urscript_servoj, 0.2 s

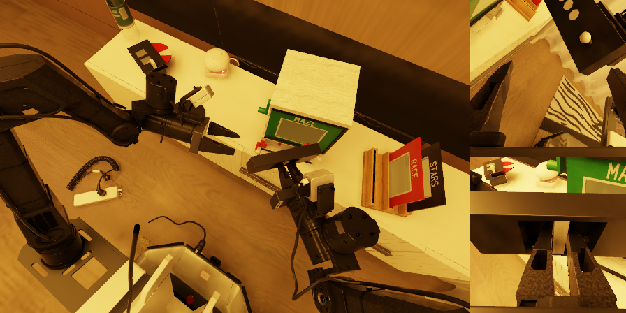R joints 39 98 -34 -75 11 -12, 377 -33 482, 65 75 -14, 74 -66 -12, 10. L joints -21 89 -40 -48 -48 -14, 359 89 477, 32 -93 -18, -66 -36 66, 81. Camera 183 -33 919, 32 21 -92, 54 -84 0
servoj([0.6733, 1.7114, -0.6009, -1.3091, 0.1843, -0.2027]) # right
rq_move(230) # right
servoj([-0.3644, 1.5615, -0.6923, -0.8365, -0.8305, -0.2361]) # left
rq_move(49) # left

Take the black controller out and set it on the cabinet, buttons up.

rq_move(255) # right
servoj([-0.4062, 1.5405, -0.6714, -0.8267, -0.8196, -0.3973]) # left
rq_move(48) # left
